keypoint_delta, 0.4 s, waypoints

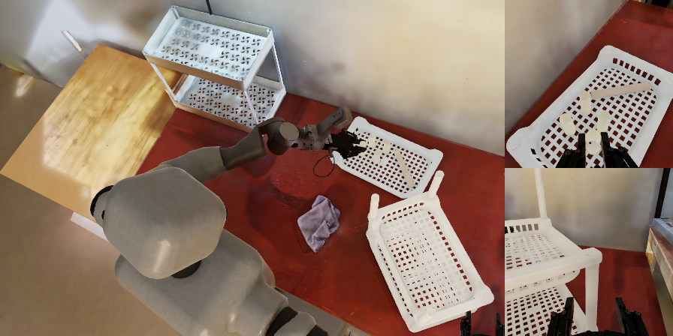R 303 1115 129, 20 9 98, 98 0 -20, 52. L 89 1156 623, 84 54 8, 9 0 -100, 19. Camera 1240, -18 88 44, 98 20 0

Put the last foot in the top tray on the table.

R500500500496500501505500499 L500503501500500505501500496
